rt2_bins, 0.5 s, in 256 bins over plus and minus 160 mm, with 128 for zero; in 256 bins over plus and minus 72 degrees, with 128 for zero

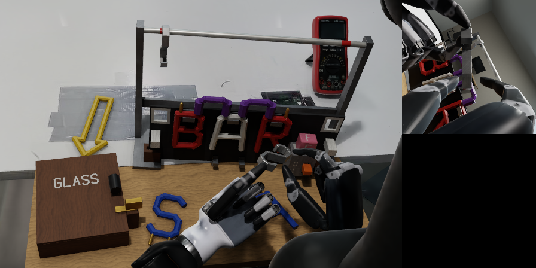R 350 -55 192, 73 67 12, 16 -34 92, 26, tips -5 88 168, -6 138 177, -16 96 119, -34 97 119, -51 98 109. L 327 -8 215, 4 -45 89, 66 -66 -36, 3, tips -13 102 167, -14 136 174, 1 103 122, 22 107 121, 38 110 118. Camera -115 202 719, 70 -17 -70, -14 -98 10

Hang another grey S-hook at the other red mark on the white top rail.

0 130 130 128 128 128 128 174 128 128 128 128 128 128 128 128 128 128 128 128 128 128 128 128 128 128 128 128 128 255 128 128 128 128 128 128 128 128 128 128 128 128 128 128 128
